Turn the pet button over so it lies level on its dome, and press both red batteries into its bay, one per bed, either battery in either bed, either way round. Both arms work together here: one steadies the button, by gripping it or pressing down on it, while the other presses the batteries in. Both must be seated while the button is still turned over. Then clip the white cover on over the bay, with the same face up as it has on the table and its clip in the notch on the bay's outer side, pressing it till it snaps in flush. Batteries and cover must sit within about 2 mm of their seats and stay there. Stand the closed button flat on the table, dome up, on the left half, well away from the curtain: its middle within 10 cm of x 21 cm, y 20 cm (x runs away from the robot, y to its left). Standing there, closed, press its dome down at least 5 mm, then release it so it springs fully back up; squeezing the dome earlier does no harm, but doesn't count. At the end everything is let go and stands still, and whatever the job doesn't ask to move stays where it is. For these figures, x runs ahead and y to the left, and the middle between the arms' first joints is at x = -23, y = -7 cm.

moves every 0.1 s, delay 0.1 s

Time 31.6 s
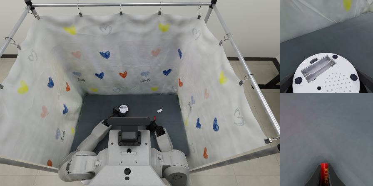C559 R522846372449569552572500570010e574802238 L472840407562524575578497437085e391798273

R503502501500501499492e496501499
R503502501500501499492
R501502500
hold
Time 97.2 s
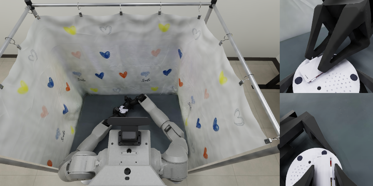C559 R469835410416552487497520598028e571791326 L472840407561525575578497437085e391798273

R503498502
R503498502
R502498502
R502498502
R502499502
R501499501
R499497501
R499497501
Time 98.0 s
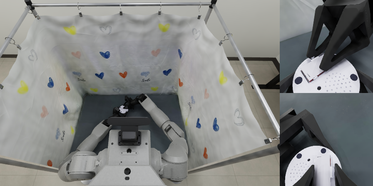C559 R470836411416553487497519598028e572791326 L472840407562525575578497437085e391798273

R499498501
R499498500
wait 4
R497501498
R495503496
R495501498
R496501497
R496501497
R497501497
R497502497
R497501497
R497501497
R499501498
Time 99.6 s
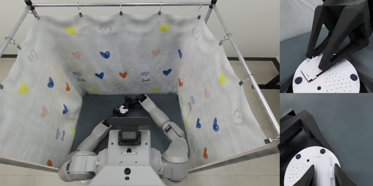C559 R469836410416553487497519598028e572791326 L472840407562525575578497437085e391798273

hold
hold
hold
R500501500500500500514
R500501500500500500507
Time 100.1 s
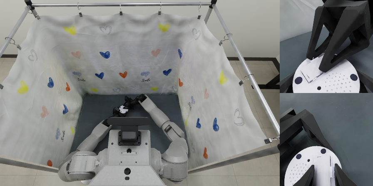C559 R469836410416553487497520598031e572791326 L472840407562525575578497437085e391798273

hold
R501501502
R501501502
hold
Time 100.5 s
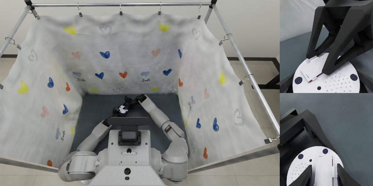C559 R469836410416553487497520598035e572791326 L472840407561525575578497437085e391798273

R503490502
R506478503
R502485501501500500476
R500495498500499501476
R498505497499499501487
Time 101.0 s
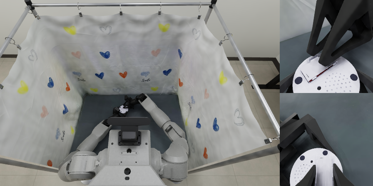C559 R470834411417554489499519598009e573791326 L472840407562525575577497437085e391798273

R498508497
R499508497
R498506496
R498505496
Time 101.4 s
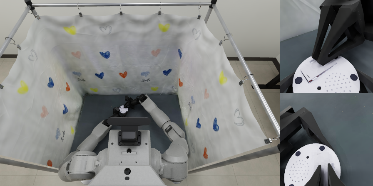C559 R471837411416554489499519598009e572791326 L472840407562525575578497437085e391798273

R498506496
R498505496
R499504496
R499505495
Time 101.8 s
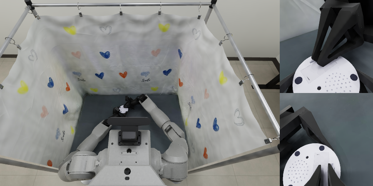C559 R470837411416553489499519598010e572791326 L472840407561525575578497437085e391798273

R499505495
R501493497
R502482500
R508473502
R514465505
R512475505
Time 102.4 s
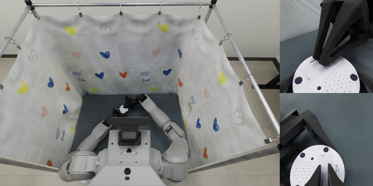C559 R473832410417555487498520598010e574791326 L472840407561525575578497437085e391798273

R507483506
R500489502
R497491499
R497491499500499503500
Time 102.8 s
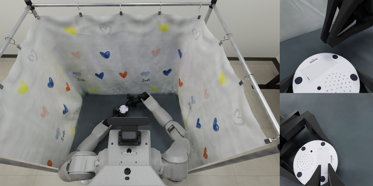C559 R475830412417554488499520598010e577790326 L472840407561525575578497437085e391798273

R498493499
R499496500
R499497500
R500498500
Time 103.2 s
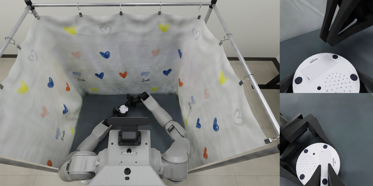C559 R474829411416553488498520598010e577790326 L472840407562525575578497437085e391798273

hold
hold
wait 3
R509484502500499501540 L498486500
R518467503501499502540 L496472500
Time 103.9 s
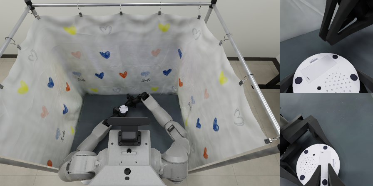C559 R474827410416552486497520598023e578789326 L472839407562525574577497437085e390798273

R511473501502499505540 L493468499499498494490
R502489501503499508540 L489474500499496487490
R492500496502497510536 L487486498497495483490
R485502490501496510521 L487495494495495482490
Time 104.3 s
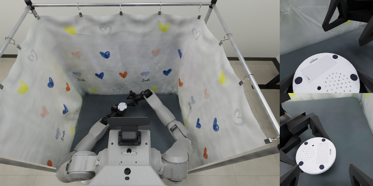C559 R476817412410542486492514599086e579789325 L467827407562516577578482440085e389797269

R486502492501497510507 L489495493495495481490
R488499495501497511500 L488490495496494481490
R490498497502497511500 L486488497496494481490
R489498497502497510500 L487488496496494481490e516507481
